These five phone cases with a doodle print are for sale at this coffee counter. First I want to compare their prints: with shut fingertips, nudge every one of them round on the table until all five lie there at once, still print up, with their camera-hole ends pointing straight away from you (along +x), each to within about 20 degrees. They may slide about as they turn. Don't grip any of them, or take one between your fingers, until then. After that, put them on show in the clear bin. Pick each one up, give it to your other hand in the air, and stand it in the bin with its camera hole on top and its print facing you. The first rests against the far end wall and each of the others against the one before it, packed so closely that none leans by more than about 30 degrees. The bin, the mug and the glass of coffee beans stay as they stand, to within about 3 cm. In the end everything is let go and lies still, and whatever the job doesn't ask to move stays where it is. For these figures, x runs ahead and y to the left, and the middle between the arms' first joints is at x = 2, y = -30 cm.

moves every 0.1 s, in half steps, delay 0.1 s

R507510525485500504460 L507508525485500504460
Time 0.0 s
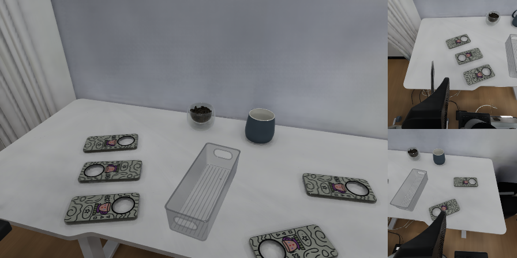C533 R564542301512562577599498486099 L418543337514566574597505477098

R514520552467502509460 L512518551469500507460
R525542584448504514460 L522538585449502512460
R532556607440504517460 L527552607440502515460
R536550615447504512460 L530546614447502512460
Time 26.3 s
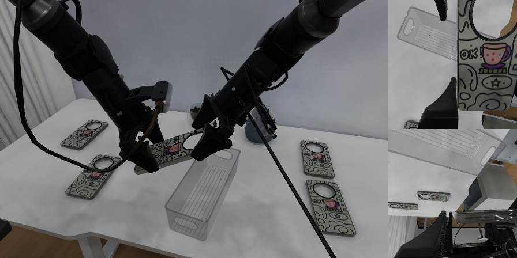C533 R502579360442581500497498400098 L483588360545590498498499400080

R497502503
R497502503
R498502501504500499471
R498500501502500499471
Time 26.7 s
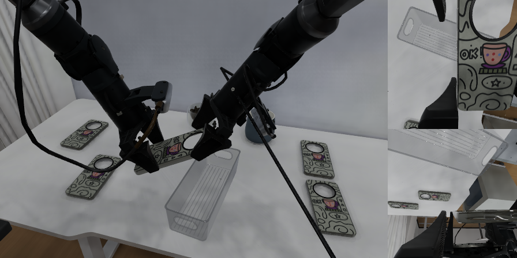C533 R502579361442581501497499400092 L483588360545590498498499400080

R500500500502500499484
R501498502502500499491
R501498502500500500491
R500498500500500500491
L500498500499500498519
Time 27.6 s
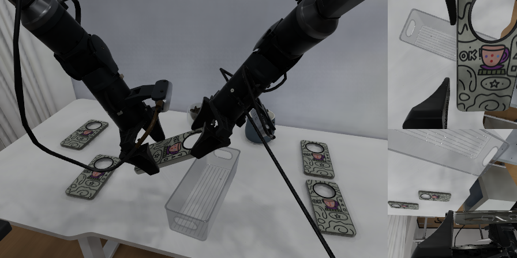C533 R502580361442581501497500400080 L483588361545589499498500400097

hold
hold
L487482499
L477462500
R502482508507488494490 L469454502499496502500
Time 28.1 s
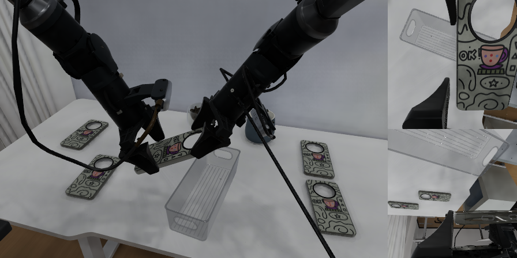C533 R502580361442581501497500400080 L482586361545589499498500400097

R504466515515476487490 L464458506495494504500
R513464534528456474490 L460488519492480508500
R521470546535440463490 L455514533489468513500
R538484568544426448490 L436544555483444521500
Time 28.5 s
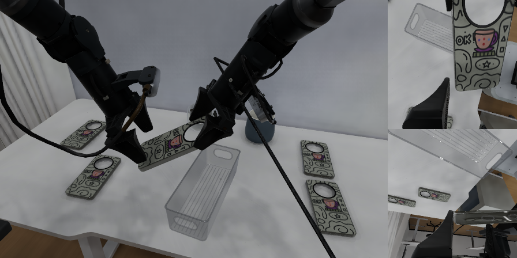C533 R502575365449586502513510401080 L476582362542591499504497400097

R551500586548418435490 L416566571479426529500
R563506601552414425490 L396584581476410532500
R568504612551416422490 L386590583478404533500
R565502615547424421490 L378592577482400532500
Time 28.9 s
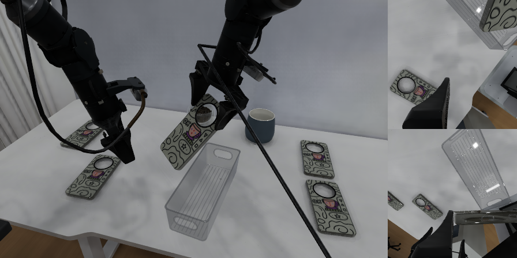C533 R509574379477597510559522422080 L462592371527596500544488411097

R561500614543432424490 L375594572486400531500
R547510593532448437490 L377596559489406528500
R535520573525460449490 L381598550490410525500
R520516542515476471490 L408586536495430518500
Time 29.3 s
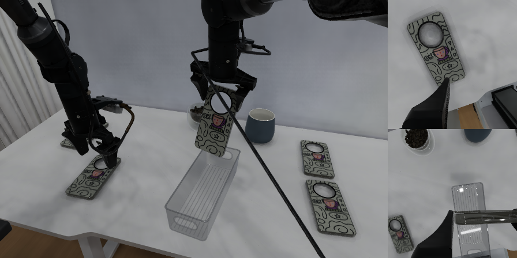C533 R517576395508596529588507452080 L441607380508600499586492449097

R509508525508488485490 L433574527497448513500
R502498514505494495490 L466546520502472508500
R499496511504496499490 L488524516503488503500
R500496508 L497510513
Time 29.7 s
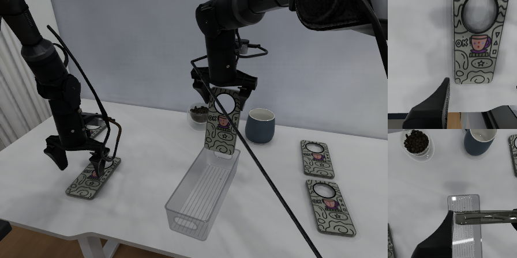C533 R519578398514594532591501458080 L430617382501600497597499475097

R500498508 L499506513
R500498508 L499506511
R500498506 L500506508
R501498504 L500506506
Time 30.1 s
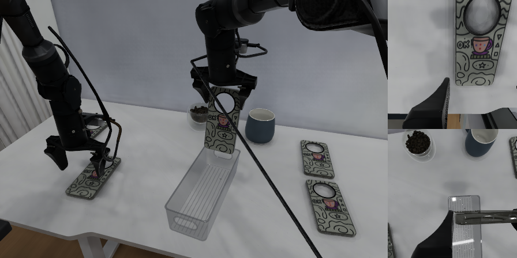C533 R519577398514593533592501460080 L430618383500600498597499476097

L499504504
hold
hold
hold
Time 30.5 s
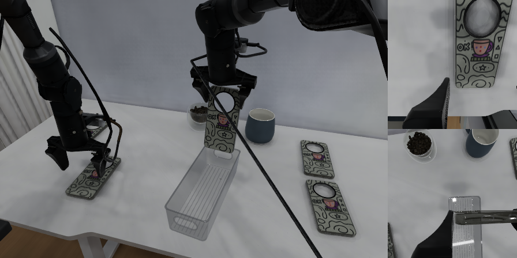C533 R519577399514593534592501460080 L430618384501600499597499476097

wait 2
R503512503 L500516500
R504524507499502498490 L500530500
R505544511 L500550500
R508558514 L501560502
R510566520499504498490 L501554502
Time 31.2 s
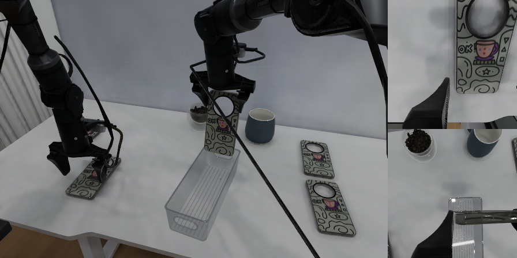C533 R519582399514593534592500461080 L430624383500600498597499476097

R512570522 L501542502
R513566523 L501522502
R513558523 L501510502
R509542518
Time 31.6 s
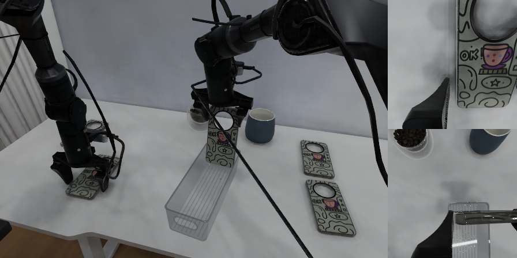C533 R520593402516593533592498461080 L430630383500600499597499475097

R508532512
R505516509
R504506505
R503500503 L500500500502500499471
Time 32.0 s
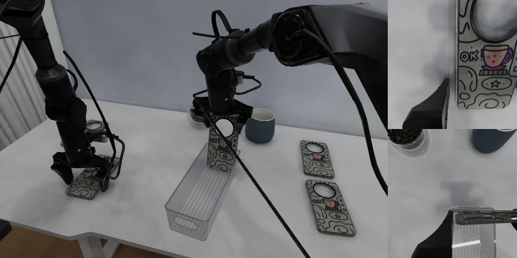C533 R521599404516593533592498461080 L430631384500600499597499475097

R503498503 L500500500502500499471
R503498503 L500500500500500500483
R503498503 L499500496500500500490
L499500496500500500490
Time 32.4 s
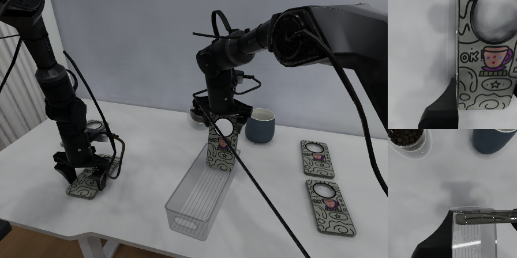C533 R521598404515593533592499461080 L430631384501600500597499475080

R504502499 L499500496500500500490
hold
hold
R501500498498502501520 L502476499500502500490
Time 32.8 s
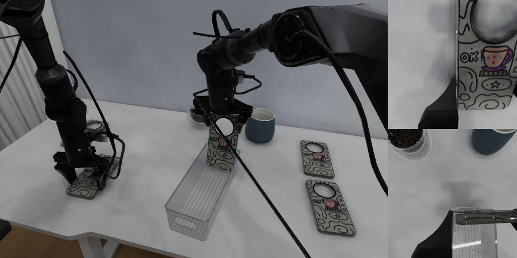C533 R521598405515593534592499460080 L430631384501600500597499475080

R501502498498502501520 L504454499500504500490
R501502498498500501514 L523424494501524496490
L543404490502542493490
R497480490 L575392473505572486490
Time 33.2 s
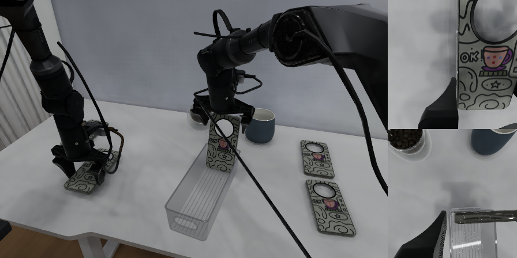C533 R521598405516593534591499459098 L431624384502600502595499469080

R493456483 L600388458505592480490
R489440474499504502500 L617388443510610475490
R487434466498506507500 L624390432512618470490
R467446441490520524500 L622396425518618466490
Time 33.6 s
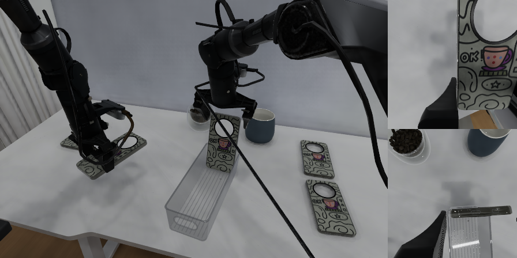C533 R522592404516593533591500458098 L446606379513599503567494426080

R452458418484536540500 L619402419521614465490
R433458392473560559500 L596420428520594467490
R418450377465574574500 L576434437517576472490
R408436376456584581500 L547458460508544483490
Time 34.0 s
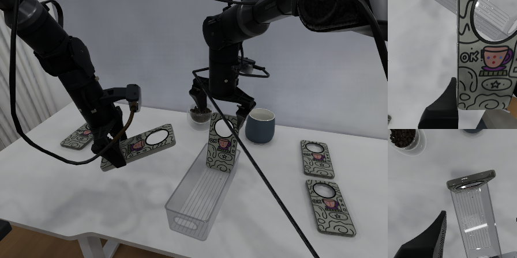C533 R516585392501597523577514437098 L463592369531595502513498401080

R404426379450586582500 L528474476501522489490
R408416393445586580500 L515486486498508494490
R412410400445582578500 L512488490496504495490
R431422424452568565500 L510488491
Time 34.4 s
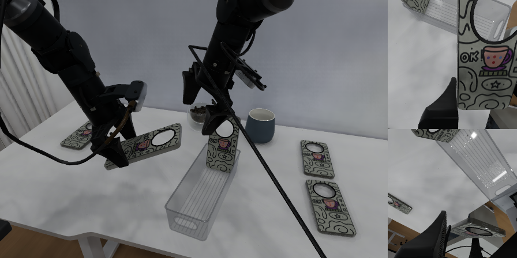C533 R501572374465594506530517406098 L467589366535594500499501400080

R445436443459554553500 L510488491
R467462470476532532500 L509490495
R484480486488516516500 L508494498
R493490496497506505500 L506496500
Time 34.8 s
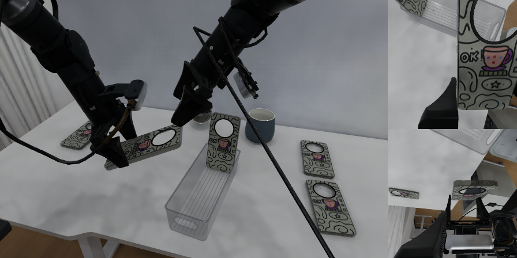C533 R493563365443582500501501400098 L467589364537593498498499400080

R498494499 L505496503
R498494499 L503498503
R498494499
R498496499
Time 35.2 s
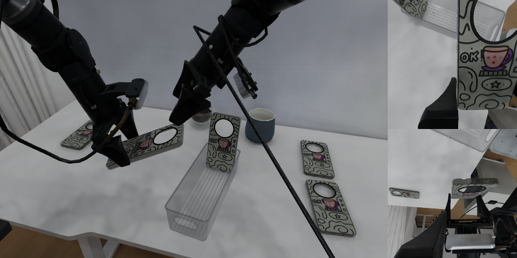C533 R493563365443582500499500400098 L468588365537593498498499400080

hold
hold
hold
R496522501
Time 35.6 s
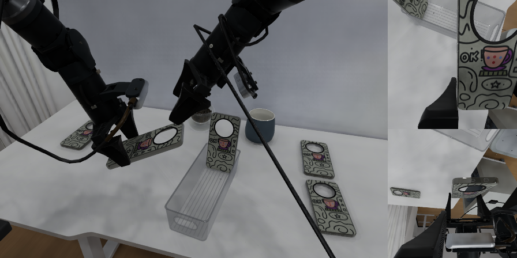C533 R492563365443582501499500400098 L468588365537593498498499400080

R492544502
R484568502
R478588502
R469584500
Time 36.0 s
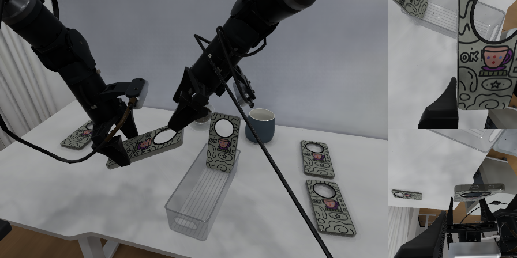C533 R492568366442581502496500400098 L468588365537593498498499400080

R462574498
R470546496
R482526495
R491512496
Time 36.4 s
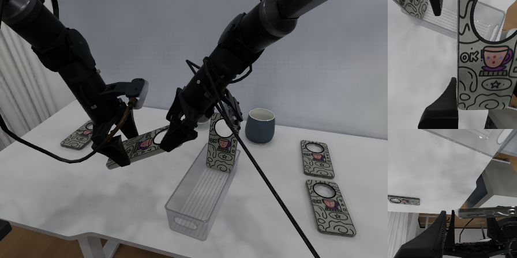C533 R488578366442582502496500400098 L468588365537593498498499400080

R495508495
R494510493
R494510493
R495508495499498498471
R497504497500498500471
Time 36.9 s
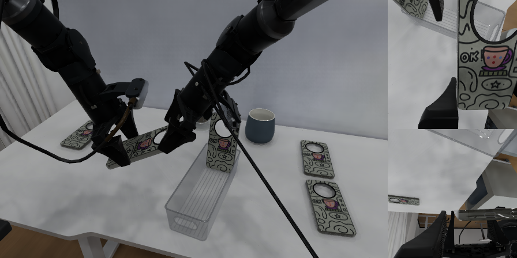C533 R487579366442582502497500400092 L468588365537593498498499400080

R498502499500500500483
R501502502500500500491
R501500502500500500491
R500500500500500500491
R501500502 L499500498500500500520
